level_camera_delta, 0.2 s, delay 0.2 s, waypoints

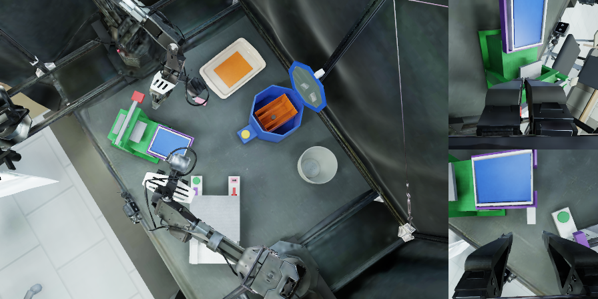R -151 1137 93, -3 90 44, 91 21 -36, 42. L -199 1099 315, -33 75 -58, -27 -66 -70, 0. Camera 1283, 1 99 16, 100 -1 0

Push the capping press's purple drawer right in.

R504526500496501499499 L470470520528508489500
